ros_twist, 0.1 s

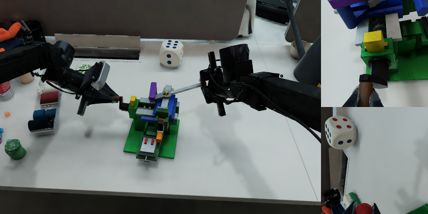R 509 -121 138, 72 32 -62, -56 -26 -79, 19. L 464 134 107, 5 -85 -53, -97 9 -24, 14. Camera -32 -36 616, 68 5 -73, 7 -100 0

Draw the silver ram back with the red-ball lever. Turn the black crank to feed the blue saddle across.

right_twist: {linear: {x: 0.000, y: 0.000, z: 0.000}, angular: {x: 0.00, y: 0.00, z: 0.00}}
right_gripper: {position: 0.000}
left_twist: {linear: {x: -0.068, y: 0.005, z: -0.002}, angular: {x: 0.00, y: 0.00, z: 0.00}}
left_gripper: {position: 0.000}
